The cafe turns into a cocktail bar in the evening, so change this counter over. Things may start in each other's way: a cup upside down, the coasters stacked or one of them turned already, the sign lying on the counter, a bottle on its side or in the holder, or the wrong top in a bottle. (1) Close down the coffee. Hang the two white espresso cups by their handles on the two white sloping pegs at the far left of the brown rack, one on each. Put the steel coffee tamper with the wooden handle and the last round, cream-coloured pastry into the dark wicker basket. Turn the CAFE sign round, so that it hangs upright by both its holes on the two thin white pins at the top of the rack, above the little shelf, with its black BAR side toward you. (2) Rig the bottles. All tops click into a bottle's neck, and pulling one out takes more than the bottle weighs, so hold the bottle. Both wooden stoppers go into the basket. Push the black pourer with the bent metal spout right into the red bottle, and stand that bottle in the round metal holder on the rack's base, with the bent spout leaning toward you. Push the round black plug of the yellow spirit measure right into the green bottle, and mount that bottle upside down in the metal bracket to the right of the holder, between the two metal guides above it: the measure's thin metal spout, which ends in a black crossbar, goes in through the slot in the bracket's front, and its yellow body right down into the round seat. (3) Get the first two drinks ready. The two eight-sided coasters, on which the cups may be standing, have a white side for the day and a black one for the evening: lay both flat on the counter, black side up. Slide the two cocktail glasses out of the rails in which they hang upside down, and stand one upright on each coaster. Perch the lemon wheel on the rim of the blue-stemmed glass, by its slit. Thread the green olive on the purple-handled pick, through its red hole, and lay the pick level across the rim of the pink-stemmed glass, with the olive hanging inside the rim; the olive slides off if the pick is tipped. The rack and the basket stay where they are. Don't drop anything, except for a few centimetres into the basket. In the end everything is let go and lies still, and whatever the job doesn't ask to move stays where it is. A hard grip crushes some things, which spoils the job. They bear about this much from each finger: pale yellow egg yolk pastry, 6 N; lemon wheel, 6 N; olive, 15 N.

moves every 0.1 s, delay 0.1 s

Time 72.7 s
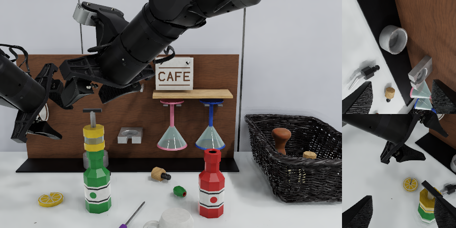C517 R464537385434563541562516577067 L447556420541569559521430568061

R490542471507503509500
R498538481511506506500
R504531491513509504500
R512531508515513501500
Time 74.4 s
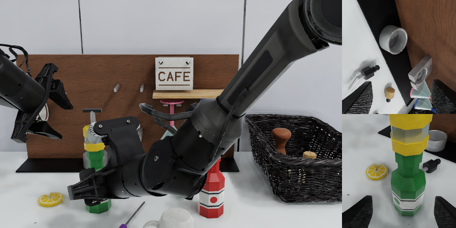C517 R470573389447544573581502558067 L447556420541569559521430568061

R500498503
R500499502
hold
hold
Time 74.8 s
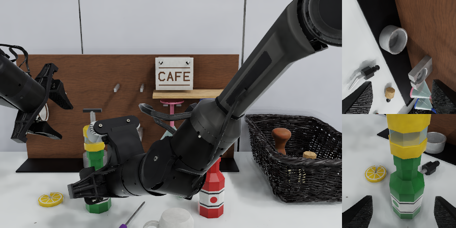C517 R470573389447543574582502558067 L447556420541569559521430568061

hold
hold
R496502506
R492505512500501499500
R490508517
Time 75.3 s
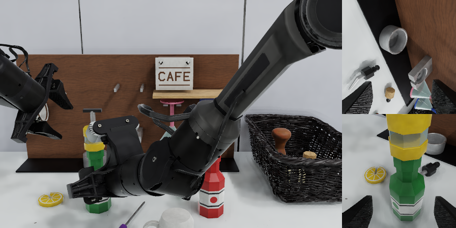C517 R469573391447542574582502557067 L447556420541569559521430568061

R490512517
R492513514
R493513512498501499500
R495510506
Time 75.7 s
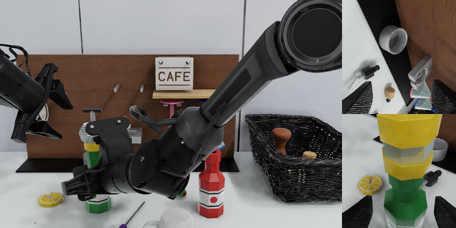C517 R465575397448541575582500557067 L447556420541569559521430568061

R498507501
R500505499
R500504498
R500504498
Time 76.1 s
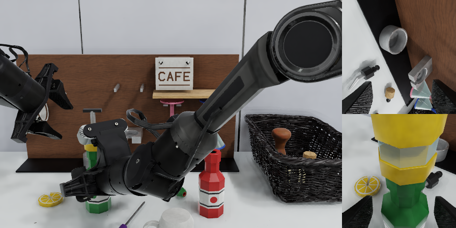C517 R464576398449540576583500556067 L447556420541569559521430568061

R500504498
R500503498
R500502499
hold
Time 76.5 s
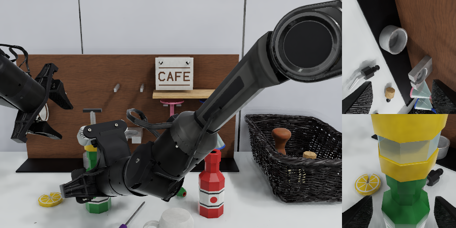C517 R464577398449542575583500556067 L447556420541569559521430568061

hold
hold
R500500500500500500465
R500500500500500500465
